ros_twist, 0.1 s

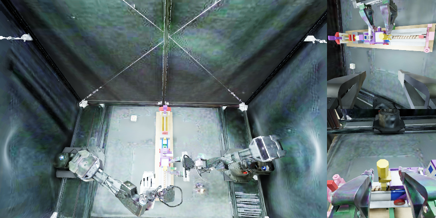R -42 -42 174, -3 96 -28, 100 3 0, 38. L -120 58 299, 50 -14 -86, -87 -1 -50, 56. Camera -208 17 1216, 45 -1 -89, 2 -100 2

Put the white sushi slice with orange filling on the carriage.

right_twist: {linear: {x: -0.001, y: -0.017, z: 0.000}, angular: {x: 0.00, y: 0.00, z: 0.00}}
right_gripper: {position: 0.038}
left_twist: {linear: {x: 0.000, y: 0.000, z: 0.000}, angular: {x: 0.00, y: 0.00, z: 0.00}}
left_gripper: {position: 0.057}
